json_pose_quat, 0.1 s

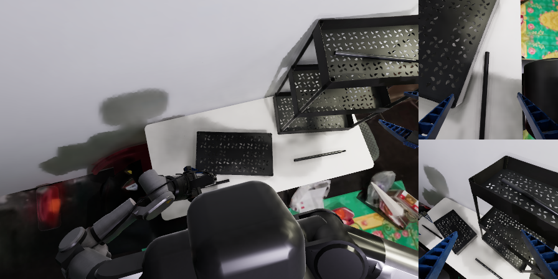R 242 -504 549, 71 41 -58, 51 -86 1, 101. L 206 10 95, 0 -55 -84, -100 -8 5, 100. Camera 132 5 1160, 23 -6 -97, -24 -97 0
{"right": {"position": [0.242, -0.504, 0.549], "rotation": [0.117, -0.856, -0.235, -0.444], "gripper": 0.101}, "left": {"position": [0.206, 0.010, 0.095], "rotation": [0.213, 0.708, -0.645, 0.193], "gripper": 0.100}}

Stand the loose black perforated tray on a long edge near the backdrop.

{"left": {"position": [0.219, -0.010, 0.105], "rotation": [0.302, 0.794, -0.485, 0.210], "gripper": 0.101}}
